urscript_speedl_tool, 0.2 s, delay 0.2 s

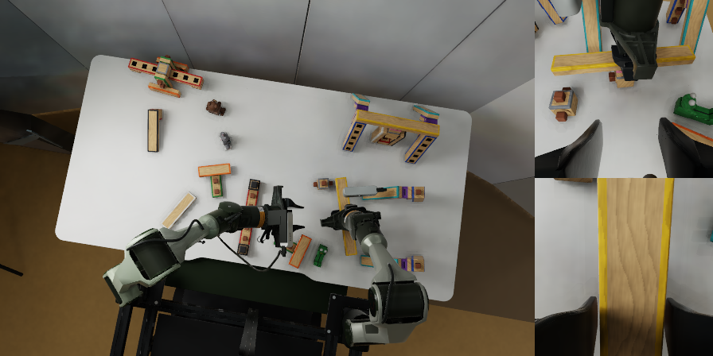R 227 1251 27, -1 99 12, 99 0 13, 46. L 92 1186 22, 83 56 2, 3 -1 -100, 46. Camera 1295, 0 99 11, 100 0 0

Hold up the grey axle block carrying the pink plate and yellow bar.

speedl(in_tool([0.001, 0.000, 0.028, 0.01, -0.17, 0.01]), a=5) # right
rq_move(135) # right
speedl(in_tool([0.000, 0.000, 0.000, 0.00, 0.00, 0.00]), a=5) # left
rq_move(138) # left
